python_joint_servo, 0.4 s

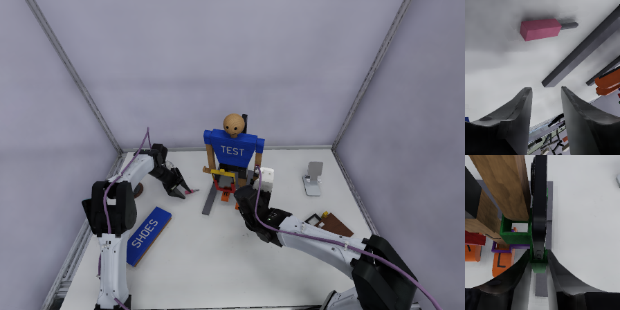R joints 45 88 56 -2 53 29, 364 -119 178, 92 -21 -33, -23 -97 -3, 16. L joints -4 136 114 -61 28 -35, 452 178 58, 8 -48 -87, 47 -75 46, 30. Camera -79 -18 836, 69 -1 -72, -2 -100 0
right.servo_j([0.785, 1.534, 0.975, -0.035, 0.920, 0.514])
right.gripper.move(0.016)
left.servo_j([-0.070, 2.371, 1.988, -1.067, 0.492, -0.617])
left.gripper.move(0.030)

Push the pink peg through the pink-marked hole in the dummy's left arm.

right.servo_j([0.785, 1.538, 0.975, -0.055, 0.941, 0.513])
right.gripper.move(0.000)
left.servo_j([-0.047, 2.328, 1.969, -1.084, 0.425, -1.014])
